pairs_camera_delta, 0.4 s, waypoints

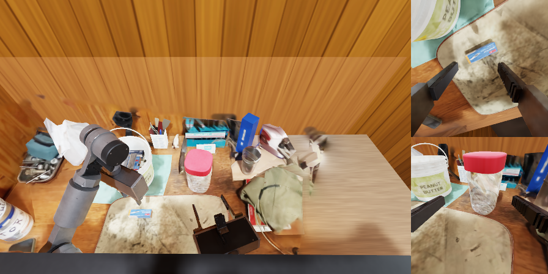R 11 215 634, -32 -47 82, 94 -24 23, 92. L -248 206 656, -1 68 74, 90 33 -29, 54. Base. Head 0 48. Camera 760, 1 -67 -74

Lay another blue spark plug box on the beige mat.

R: position x=-1 y=-1 z=+0 rotation rx=+0.1 ry=+0.1 rz=+0.0 | L: position x=-10 y=-63 z=-10 rotation rx=+0.0 ry=+19.2 rz=+20.9 grip=-12 | base forward=+0 left=+0 turn_left=+0.0 | head pan=+0.0 tilt=-0.1
